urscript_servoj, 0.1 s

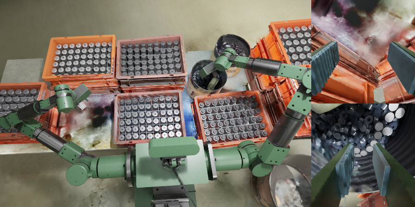R joints 48 76 -50 -97 -46 -49 21, 507 -274 183, 21 11 -97, -50 87 0, 22. L joints -22 36 -21 -125 -114 118 61, 334 441 240, 16 14 -98, -68 74 0, 59. Camera -24 52 1128, 35 -1 -94, -6 -100 -1
servoj([0.8333, 1.3263, -0.8675, -1.6869, -0.8083, -0.8485, 0.3711]) # right
rq_move(189) # right
servoj([-0.3921, 0.6348, -0.3646, -2.1770, -1.9868, 2.0654, 1.0725]) # left
rq_move(79) # left

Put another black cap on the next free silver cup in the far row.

servoj([0.7479, 1.3492, -0.9091, -1.6431, -0.8335, -0.7689, 0.3420]) # right
rq_move(188) # right
servoj([-0.3895, 0.6392, -0.3635, -2.1735, -1.9869, 2.0618, 1.0752]) # left
rq_move(78) # left
